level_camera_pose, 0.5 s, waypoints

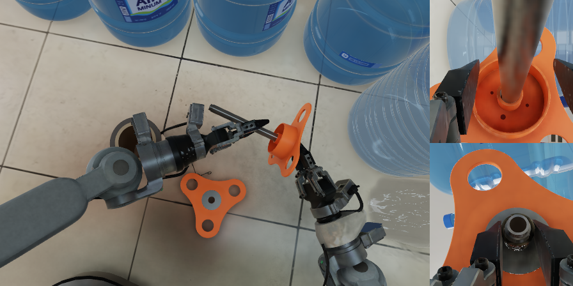R 175 589 108, -39 -4 92, -21 98 -4, 22. L 97 570 148, 92 18 35, 19 -98 0, 52. Camera 772, 1 98 19, 100 -1 0
R544647277461496592479598496022 L524642287592518535519402500052

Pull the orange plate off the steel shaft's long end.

R544647277461495592479598496000 L536645281589518541519402501092
